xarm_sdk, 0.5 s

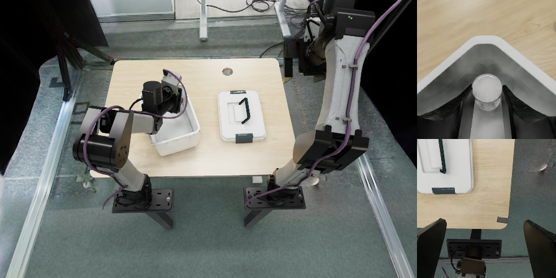R 281 -275 307, 47 1 -88, 0 -100 -1, 87. L 388 117 81, 83 -40 -38, -45 -89 -4, 30. Camera -199 8 838, 47 -1 -88, -2 -100 0
right.set_servo_cartesian([280.6, -275.3, 306.8, -179.3, -28.0, -0.3])
right.set_gripper_position(849)
left.set_servo_cartesian([387.8, 117.2, 81.5, -174.5, -67.5, -31.8])
left.set_gripper_position(290)

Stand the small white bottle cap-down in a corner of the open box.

right.set_servo_cartesian([280.4, -275.2, 306.8, -179.3, -28.0, -0.3])
right.set_gripper_position(850)
left.set_servo_cartesian([387.1, 117.9, 81.4, -174.9, -67.2, -31.4])
left.set_gripper_position(437)
